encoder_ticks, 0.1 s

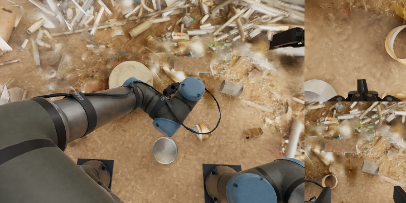R joints -72 -55 -112 -78 83 15, 376 -328 551, 45 0 -89, 1 -100 0, 88. L joints -125 -105 -127 -40 92 -67, 296 -86 148, 3 3 -100, 53 -85 -1, 0. Camera 82 7 906, 34 4 -94, 4 -100 -2
1224,1423,774,1158,2998,2223,88,627,859,608,1595,3090,1286,0

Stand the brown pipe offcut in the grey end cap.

1224,1423,774,1158,2998,2223,88,635,854,647,1563,3086,1268,0
